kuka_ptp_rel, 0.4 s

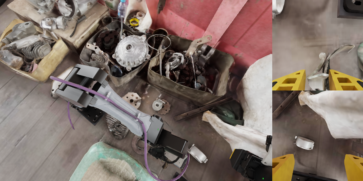R joints -5 52 64 -77 -8 -15, 187 -304 268, 43 9 -90, 21 -98 0, 56. L joints -79 110 71 -27 6 7, 71 -118 84, -2 -41 -91, -100 -5 5, 25. Camera -9 -28 772, 30 24 -92, 62 -78 0

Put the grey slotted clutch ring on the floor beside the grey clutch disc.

R: GRIP(57.3)
L: PTP_REL {A1 0.05, A2 -0.02, A3 -0.21, A4 0.17, A5 0.11, A6 0.25}
L: GRIP(0.0)
